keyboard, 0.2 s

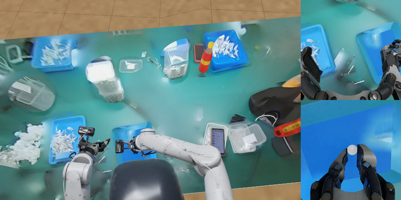R -121 1291 369, -41 90 13, -4 -16 99, 17. L -281 1097 360, 8 60 80, 99 2 -12, 121. Camera 1335, -1 89 46, 100 1 0

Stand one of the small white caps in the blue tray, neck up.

R> a6 f6 k3 e4 j4 x17
